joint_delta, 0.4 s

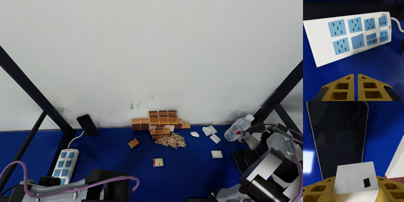R joints -47 93 64 -56 10 -57, 180 -466 77, -7 -19 -98, 18 -97 17, 38. L joints 95 61 45 -61 31 5, 68 428 126, 49 24 -84, 87 -13 48, 0. Camera -45 29 794, 64 1 -76, 1 -100 0

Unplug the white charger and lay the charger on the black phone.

R493509489477516501462
